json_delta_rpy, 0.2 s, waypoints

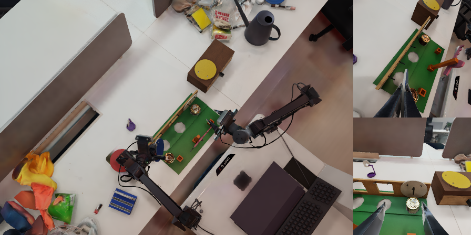R 240 -107 196, 96 6 -26, 7 -100 3, 55. L 350 169 200, 14 -74 -65, -82 -46 34, 4. Camera 152 249 1498, 16 -18 -97, -76 -65 0

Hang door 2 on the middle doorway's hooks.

{"right": {"position": {"x": -0.8, "y": 25.4, "z": 7.9}, "rotation": {"roll": 1.3, "pitch": -0.5, "yaw": -0.6}, "grip": 0.55}, "left": {"position": {"x": 5.9, "y": -2.6, "z": 10.3}, "rotation": {"roll": 4.7, "pitch": 1.8, "yaw": 10.5}, "grip": 0.00}}
